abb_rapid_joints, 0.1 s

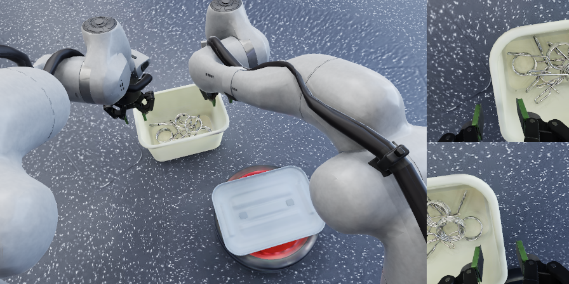R joints 16 35 14 -84 -9 118 15, 633 12 168, -1 0 -100, 30 -95 0, 48. L joints -3 9 -1 -123 1 131 -21, 555 266 171, -1 0 -100, 30 -96 -1, 49. Camera 53 14 957, 48 2 -88, 4 -100 0
T_ROB_R: MoveAbsJ [15.9,34.9,13.8,-84.1,-8.5,117.8,15.0], vmax, fine, tool0;
T_ROB_R: g_MoveTo 48.2;
T_ROB_L: MoveAbsJ [-2.7,8.8,-1.4,-122.7,0.7,131.0,-20.6], vmax, fine, tool0;
T_ROB_L: g_MoveTo 48.5;

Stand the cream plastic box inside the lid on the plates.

T_ROB_R: MoveAbsJ [16.2,36.4,13.4,-85.2,-9.0,120.5,15.5], vmax, fine, tool0;
T_ROB_R: g_MoveTo 48.4;
T_ROB_L: MoveAbsJ [-2.7,10.7,-1.3,-124.0,0.8,134.6,-20.6], vmax, fine, tool0;
T_ROB_L: g_MoveTo 47.9;
